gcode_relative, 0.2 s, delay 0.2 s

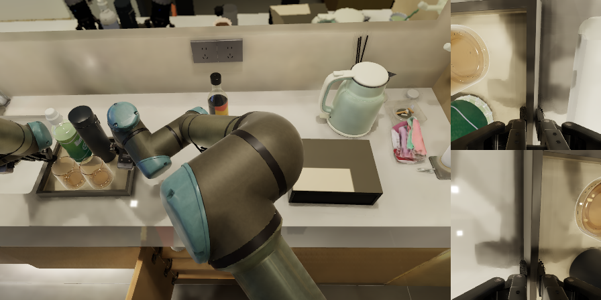R 556 360 26, 24 26 -93, -6 97 25, 14. L 545 635 28, 26 -25 -93, 0 97 -26, 13. Camera 2 2 864, 57 5 -82, 2 -100 -4

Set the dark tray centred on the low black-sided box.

T1 G91 G1 X0.0 Y0.3 Z9.2 A0.0 B0.0 C0.0 S0.4
T2 G91 G1 X0.2 Y0.3 Z9.8 A0.0 B0.0 C0.0 S0.4
